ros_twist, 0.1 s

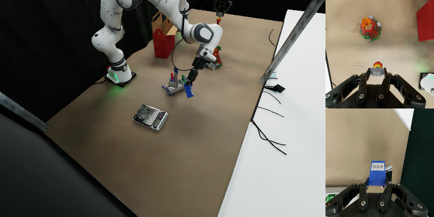R 563 -479 158, -10 -70 -71, 7 -72 70, 56. L 469 267 299, 0 0 -100, -100 -1 0, 49. Camera 811 -1087 771, -37 48 -80, 84 54 -6

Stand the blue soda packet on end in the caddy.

right_twist: {linear: {x: 0.024, y: 0.141, z: 0.002}, angular: {x: 0.09, y: 0.58, z: 0.43}}
right_gripper: {position: 0.016}
left_twist: {linear: {x: 0.000, y: 0.000, z: 0.000}, angular: {x: 0.00, y: 0.00, z: 0.00}}
left_gripper: {position: 0.008}
